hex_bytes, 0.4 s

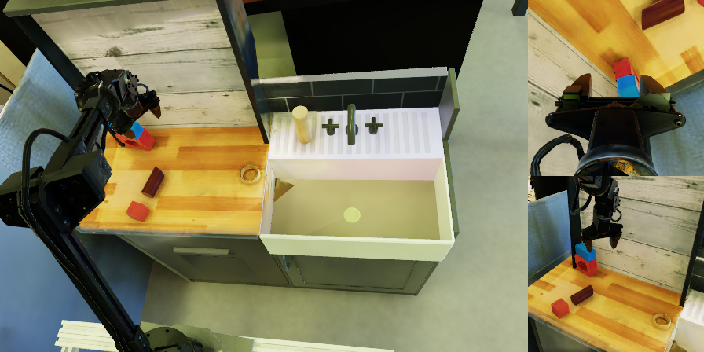R -353 571 453, -23 94 24, -72 0 -69, 54. Camera 700, -17 87 47, 98 19 0

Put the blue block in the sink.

71E8798877FF7B47F0033
